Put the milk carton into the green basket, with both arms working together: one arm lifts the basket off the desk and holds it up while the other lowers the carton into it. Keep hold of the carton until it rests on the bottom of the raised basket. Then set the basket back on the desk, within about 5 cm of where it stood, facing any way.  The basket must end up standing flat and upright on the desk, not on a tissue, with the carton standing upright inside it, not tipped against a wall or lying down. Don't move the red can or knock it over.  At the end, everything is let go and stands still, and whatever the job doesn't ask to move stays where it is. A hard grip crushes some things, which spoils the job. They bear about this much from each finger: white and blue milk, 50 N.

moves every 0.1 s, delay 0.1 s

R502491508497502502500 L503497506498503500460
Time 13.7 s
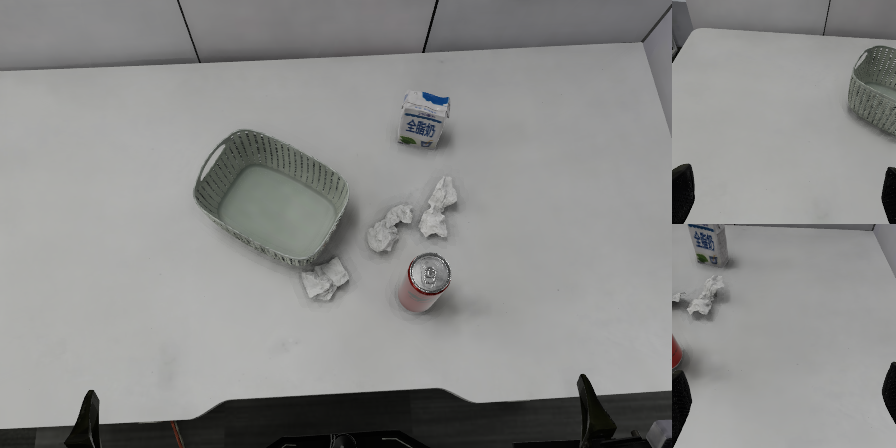C571 R580656263497550587599493507100 L425652254493551586599497510100

R503481516493503505500 L506494511496505501460
R503475527491505506500 L509491519494507501460
R503472535492506505500 L511486524494509501477
R503474539493506505500 L512485526495510500490
R501478542493506504500 L513486529495510500500
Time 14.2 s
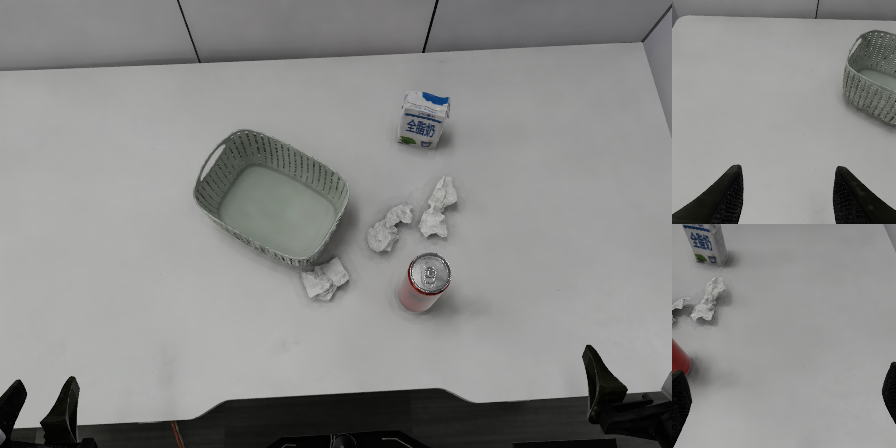C571 R580649272497560580600500503100 L427651260499560580600499502045

R499482543494506504500 L513487531495510500500
R498484544494506503500 L513488532495509500500
R496487545495506502500 L512490533496508500500
R494490546495505502500 L512492534496508499500
R493492545496505502500 L513493535496509499500
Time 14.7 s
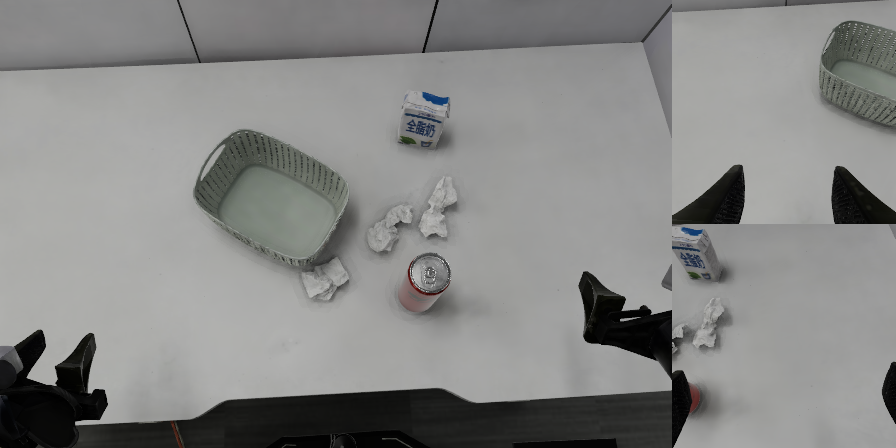C571 R578643291500570572600505494100 L431649273508569572599499490045

R490495545496505501500 L514494535496510499500
R489497545497505501500 L515495535497509499500
R488498545497504500500 L514497535497508499500
R487501545497504500500 L515498535497508499500
R486503545497504500500 L515499535497507499500
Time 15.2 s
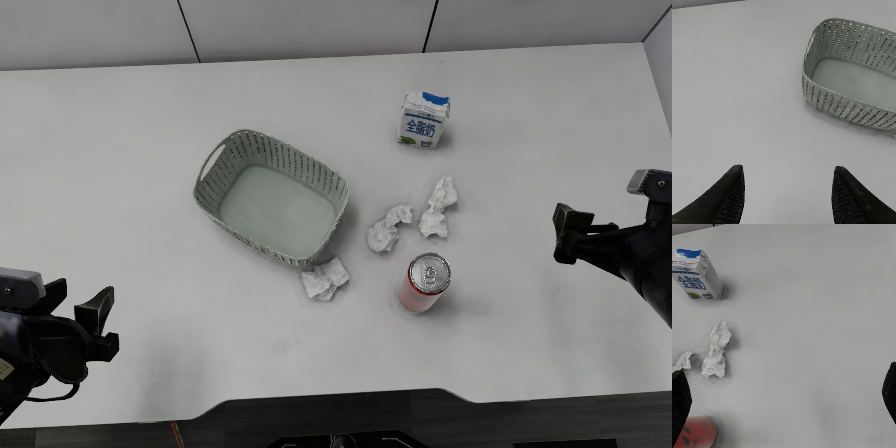C571 R573644307503575566599506489100 L435649285515574565598497481045

R485505544497504500500 L516500535497507499500
R484506543498504500500 L516502534497507499500
R483507542498503499500 L516503534497507499500
R482509541498503499500 L516504533497506499500
R481512540498503499500 L517506533497506499500
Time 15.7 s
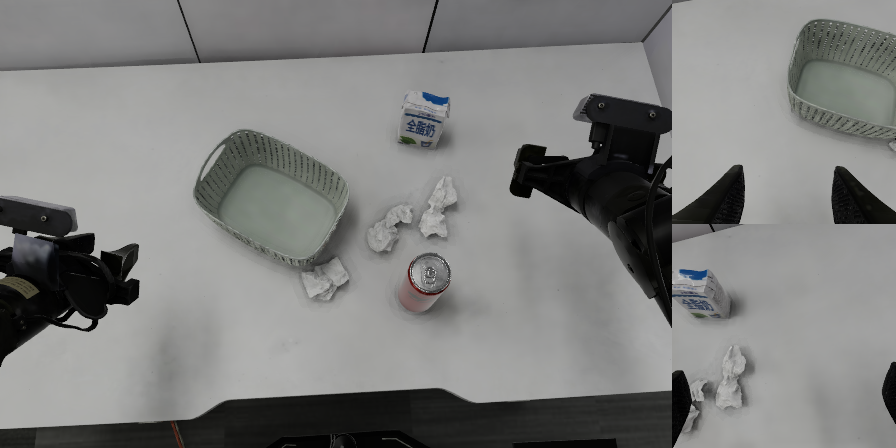C571 R564649325506579561598505483100 L439654300521580556596494473045

R481514538498504499500 L517506533497506498500
R481515537498504499500 L517507532497506498500
R481517535498504498500 L517509531497506499500
R481520533497504498500 L518510531498506499500
R481521531497504498500 L518511530498506499500
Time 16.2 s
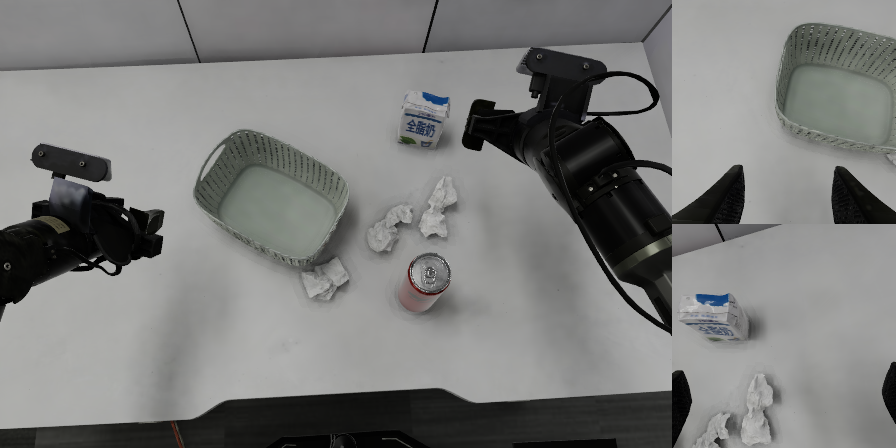C571 R555656338509581558598504479100 L444658310525583549594491467045

R480523530497503498500 L518512530498506498500
R480524529498503498500 L518513529497506498500
R480525528498503497500 L518514528497506499500
R480527526498504497500 L519516526498505499500
R481526522498504497500 L518516523498505499500
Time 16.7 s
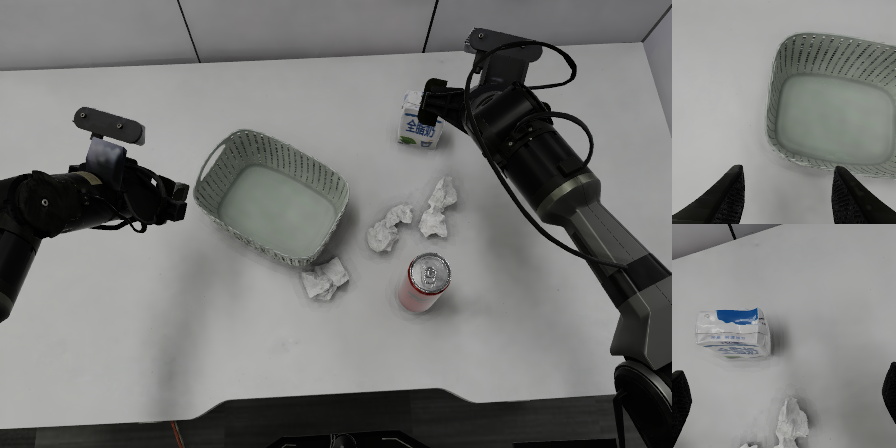C571 R545668350513583554597502475100 L449667322529586542591488461045

R484523518499503498500 L517514520498505498500
R487519515499502498500 L514511518499504498500
R490515513 L513508515499503499500
R493512510500502498500 L512506512
R495510507500502498500 L511505510500502499500
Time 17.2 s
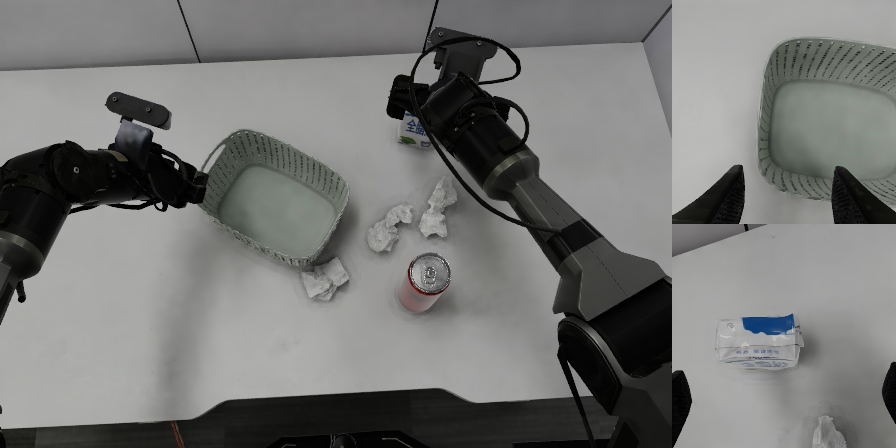C571 R539676355514584553596500473100 L452673327532587538590486458045

R496508506 L509504508
R497506505 L507503508500502499500
R497506505 L508501508
R498506504500501498500 L508501507
R498506505 L508502506
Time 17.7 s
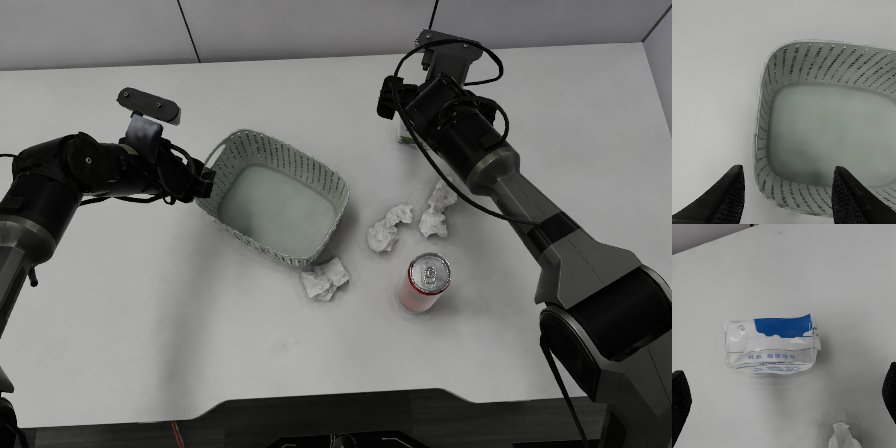C571 R537679357515584552596500472100 L453675329532588536589485457045

R499504504 L508501505500502499500
R500501502 L507499505
L507497504
R502499501 L506497502
R502499501 L506498502
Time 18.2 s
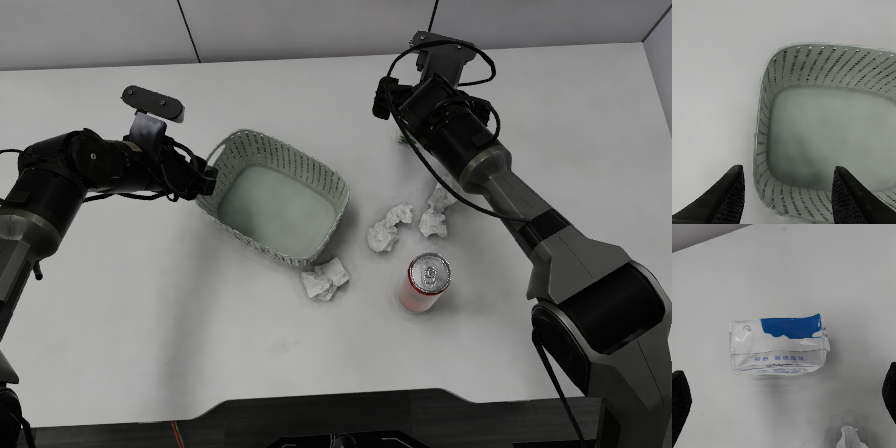C571 R536680357515584552596500472100 L454676330532588536589485457045

R502499501 L506498502
R502499501 L505498501
L503499500
hold
hold
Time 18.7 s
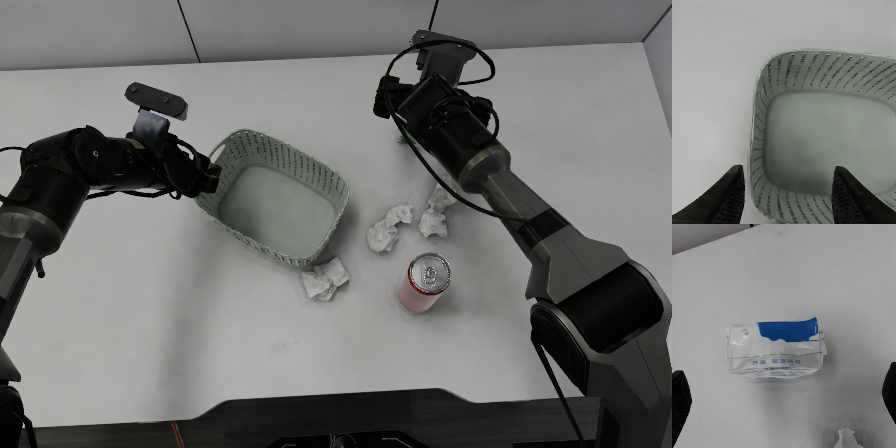C571 R536680358517584552596498472100 L455675331533587536588485456045

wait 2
R498508504 L496512507
R497516508501499499500 L492524513
R498522511 L492534518
R499524513502498500500 L492537520502498500500
R500521513 L494534519502497500500
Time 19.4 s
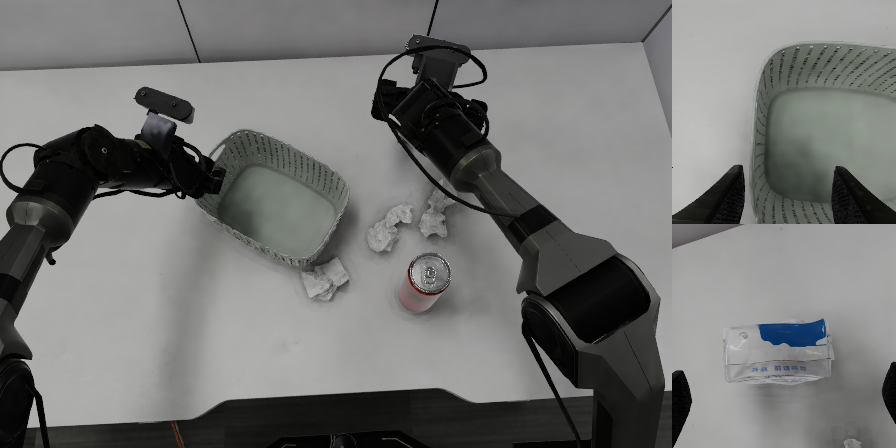C571 R536686360518583552596497472100 L455685334534588534587484454045

R501518512 L495530516502497500500
R502511508 L495519509
R503509507 L496516507
R503507507 L497514505
R502506508 L498516505
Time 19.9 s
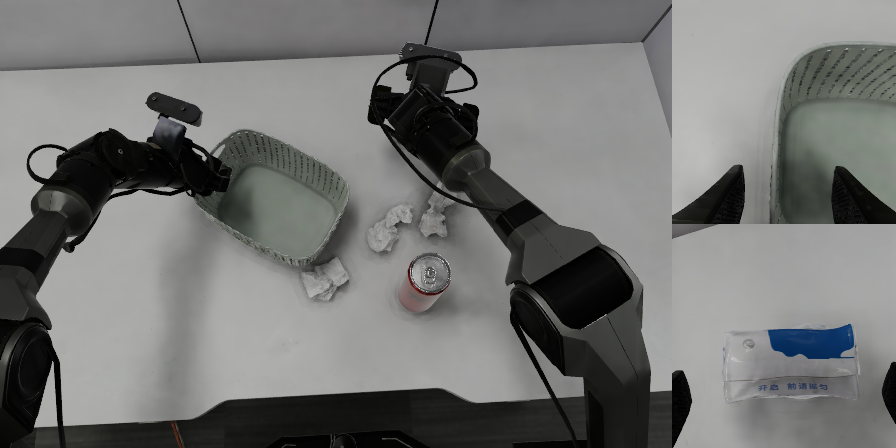C571 R535692362517583553596497473100 L455693338534587536588484455045

R502506507 L498515504
R502505506 L498513503
R503504506 L499511503
R503503506 L500511502
R503503506 L500511502
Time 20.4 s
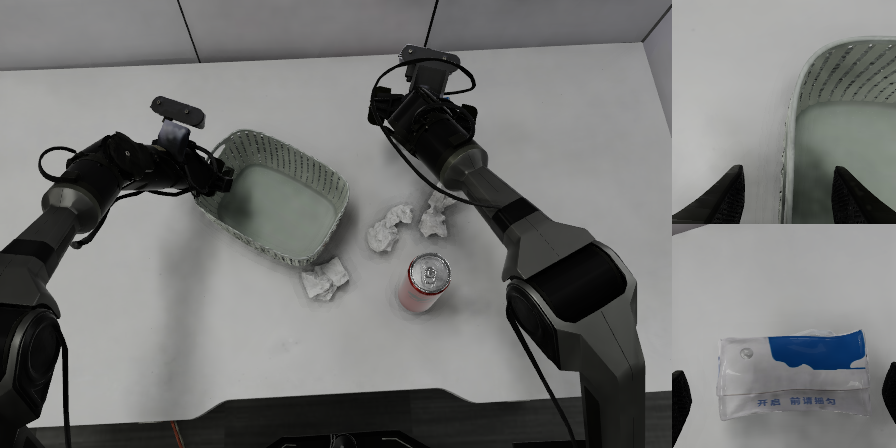C571 R536695364517583553596497473100 L455698340534587536588484456045

R502503506 L500509502
R502501505 L499506501
R502500504 L499503501
R502499504 L499502500
R501499503 L498501500
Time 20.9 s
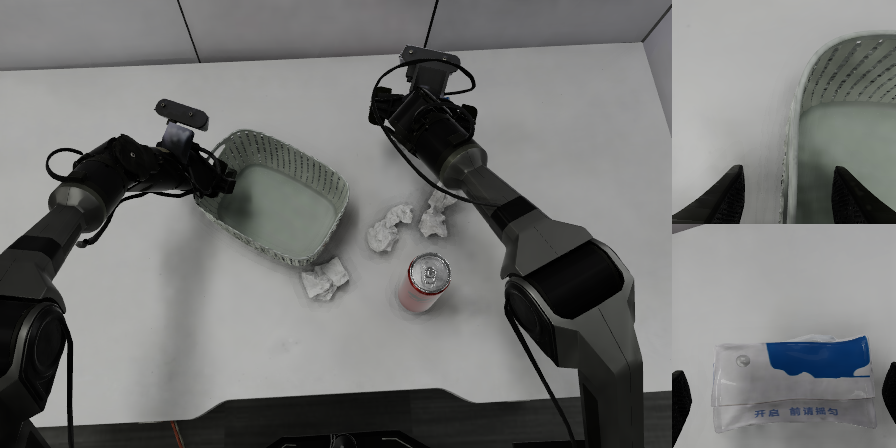C571 R536696364517583553596497473100 L455699340534587536588484456045

R501499503 L498501501
R501499503 L498502501
R501499502 L498502500
L498502499
L499501499
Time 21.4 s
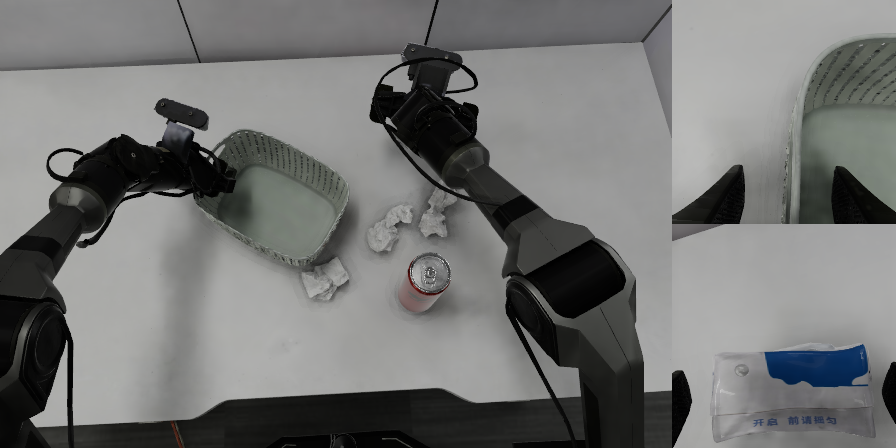C571 R536695365517583554596498473100 L455700341533587537589485456045

hold
hold
hold
R500501500500500500460 L500500500500500500460
R500501500500500500460 L500500500500500500460
R500501499500500500466 L500500500500500500470
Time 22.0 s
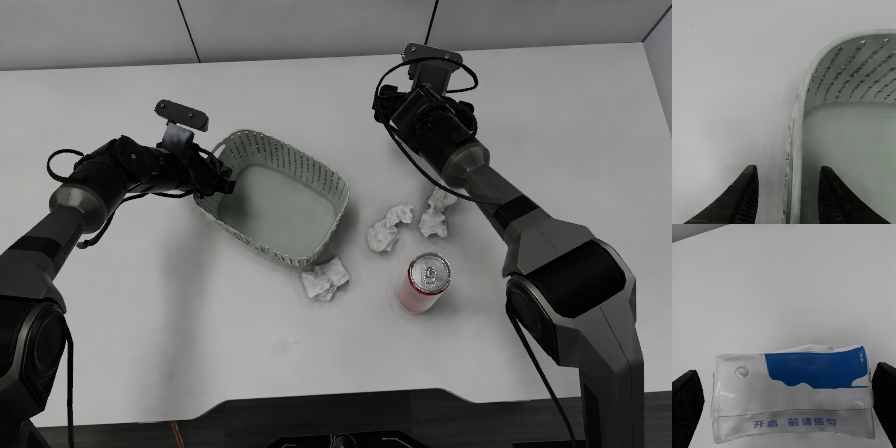C571 R536695365516583554596498473068 L455700340533587537589484457011

R500500499500500500485 L500500500500500500490
R499500499500500500490
R500500499500500500492
R500500500500500500492
R500500500500500500493
R500487499 L500490500
R499473499500499500490 L500480500
